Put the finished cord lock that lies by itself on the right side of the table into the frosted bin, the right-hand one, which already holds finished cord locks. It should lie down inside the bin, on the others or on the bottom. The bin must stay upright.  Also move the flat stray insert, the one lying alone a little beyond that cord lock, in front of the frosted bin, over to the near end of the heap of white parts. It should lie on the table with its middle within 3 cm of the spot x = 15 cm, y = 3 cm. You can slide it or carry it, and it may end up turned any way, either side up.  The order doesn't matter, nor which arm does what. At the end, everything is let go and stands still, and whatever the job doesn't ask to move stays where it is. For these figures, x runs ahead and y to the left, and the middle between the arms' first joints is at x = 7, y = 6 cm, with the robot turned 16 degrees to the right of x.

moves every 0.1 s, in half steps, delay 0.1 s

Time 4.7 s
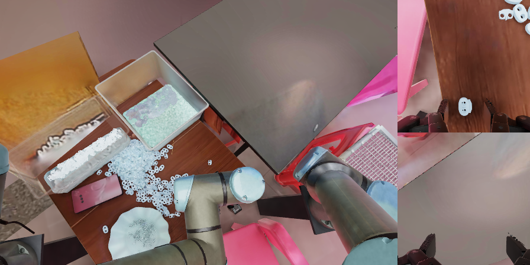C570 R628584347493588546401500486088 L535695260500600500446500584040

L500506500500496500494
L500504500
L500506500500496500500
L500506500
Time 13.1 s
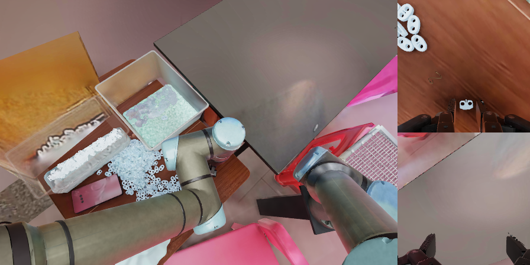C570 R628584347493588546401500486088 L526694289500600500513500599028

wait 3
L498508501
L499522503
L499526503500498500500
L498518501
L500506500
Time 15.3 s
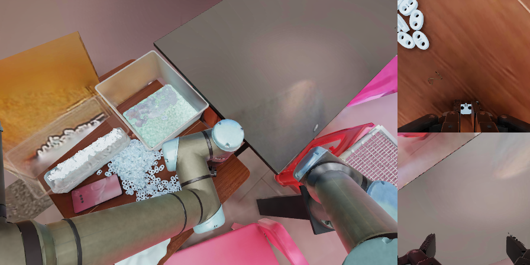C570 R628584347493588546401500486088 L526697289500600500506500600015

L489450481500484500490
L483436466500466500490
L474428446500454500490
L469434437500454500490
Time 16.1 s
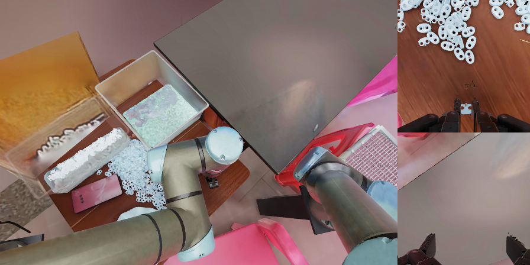C570 R628584347493588546401500486088 L520682278499600500477500597015

hold
L498500497500498500490
L497506486500492500490
L490514471500482500490
L487520457501474497490
L481524446501468497490
L479528438500462500490
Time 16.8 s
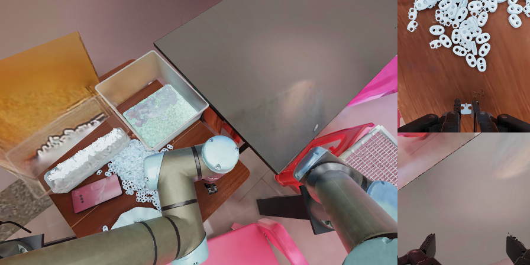C570 R628584347493588546401500486088 L518685273500600500465500594015

L474530434500458500490
L469530433500456500490
L464530433502456499490
L463528436500456500490
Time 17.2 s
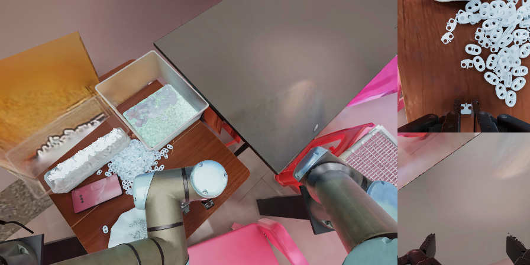C570 R628584347493588546401500486088 L513691261500600500442500582015

L465526442500458500490
L466522448499462498490
L471518457500468500490
L475512468500476500490
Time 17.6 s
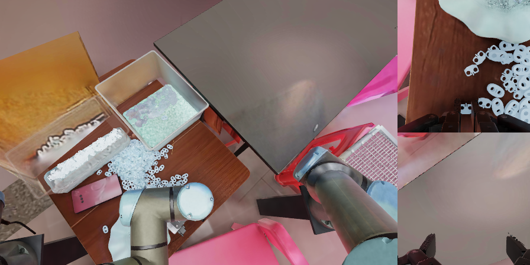C570 R628584347493588546401500486088 L506696251499600500423500564015

L486506480500484500490
L495502491501494497490
L501498497
hold
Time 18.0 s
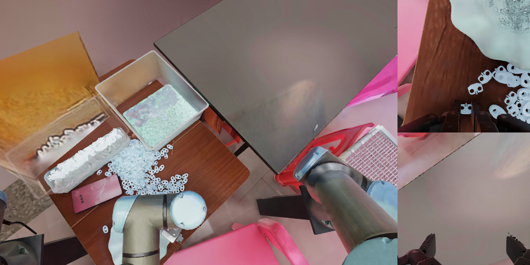C570 R628584347493588546401500486088 L504698247500600500418500557015

hold
hold
hold
L499498498500500500514
L499498498500500500509
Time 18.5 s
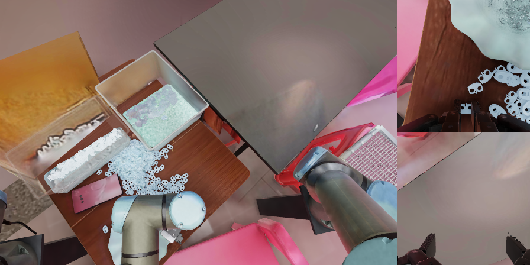C570 R628584347493588546401500486088 L504697247500600500418500557015

L500496500500500500509
L500496500
L500484500
L502474499
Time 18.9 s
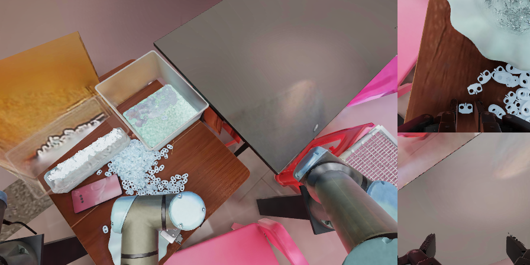C570 R628584347493588546401500486088 L503697247500600500418500557024

L503446501500500500540
L503426501500500500540
L502400503500500500540
L500390504500500500540
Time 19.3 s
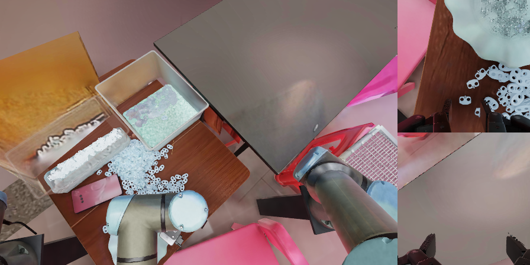C570 R628584347493588546401500486088 L503687247500600500418500557044

L497384511500498500536
L493386516500498500524
L495428515499500498510
L499468507
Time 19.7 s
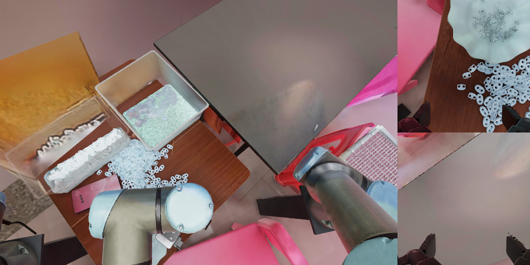C570 R628584347493588546401500486088 L502667249499600500418500557087

hold
hold
hold
hold
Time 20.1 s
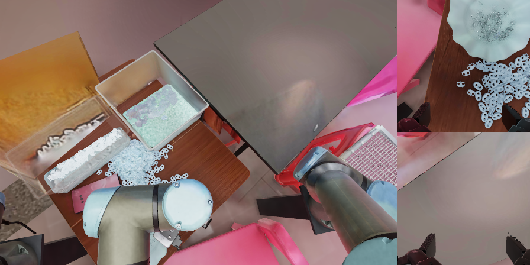C570 R628584347493588546401500486088 L502665250500600500418500557087

hold
hold
hold
hold
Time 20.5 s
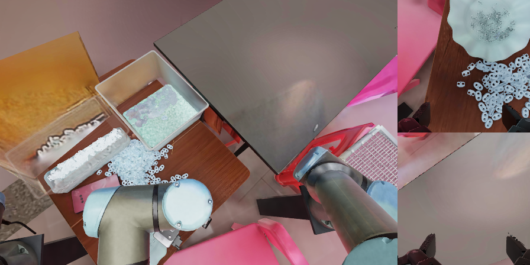C570 R628584347493588546401500486088 L502665250500600500418500557087

hold
hold
hold
hold
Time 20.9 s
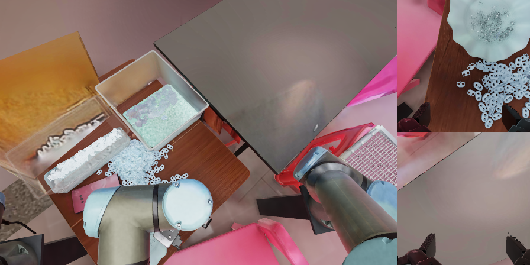C570 R628584347493588546401500486088 L502665250500600500418500557087

hold
hold
hold
hold
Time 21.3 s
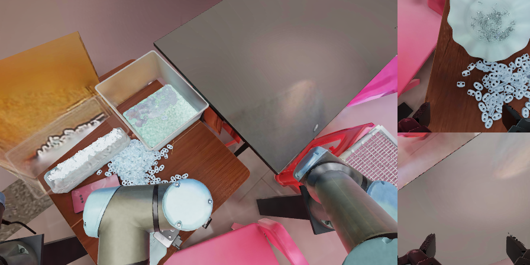C570 R628584347493588546401500486088 L503665250500600500418500557087

done
